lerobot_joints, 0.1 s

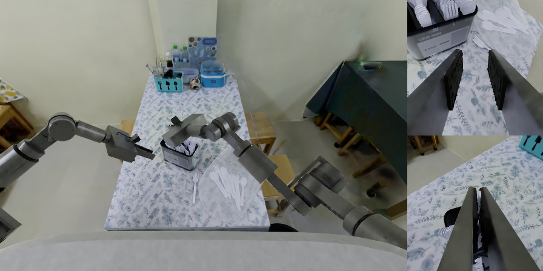R joints 150 -105 -133 -47 31 46 -6, 655 149 235, 60 55 -57, 71 -70 6, 2. L joints -116 -63 131 -106 -61 69 7, 518 219 223, 15 -66 -73, -81 -50 29, 24. Torso joints 359. Base. Head 0 49. Camera 61 2 868, 66 0 -76, 0 -100 0
{"right_j1.pos": 150.2, "right_j2.pos": -105.0, "right_j3.pos": -132.6, "right_j4.pos": -46.6, "right_j5.pos": 31.1, "right_j6.pos": 46.3, "right_j7.pos": -5.5, "right_grip.pos": 2, "left_j1.pos": -115.5, "left_j2.pos": -62.7, "left_j3.pos": 130.9, "left_j4.pos": -106.3, "left_j5.pos": -60.9, "left_j6.pos": 69.4, "left_j7.pos": 7.3, "left_grip.pos": 25, "t1.pos": 359.3, "forward.pos": 0.0, "left.pos": 0.0, "turn_left.pos": 0.0, "pan.pos": 0.0, "tilt.pos": 48.7}

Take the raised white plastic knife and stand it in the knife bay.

{"right_j1.pos": 148.5, "right_j2.pos": -105.0, "right_j3.pos": -134.1, "right_j4.pos": -41.9, "right_j5.pos": 32.8, "right_j6.pos": 41.2, "right_j7.pos": -7.7, "right_grip.pos": 0, "left_j1.pos": -115.8, "left_j2.pos": -62.0, "left_j3.pos": 131.7, "left_j4.pos": -106.3, "left_j5.pos": -61.2, "left_j6.pos": 68.8, "left_j7.pos": 7.2, "left_grip.pos": 26, "t1.pos": 359.3, "forward.pos": 0.0, "left.pos": 0.0, "turn_left.pos": 0.0, "pan.pos": 0.0, "tilt.pos": 48.6}
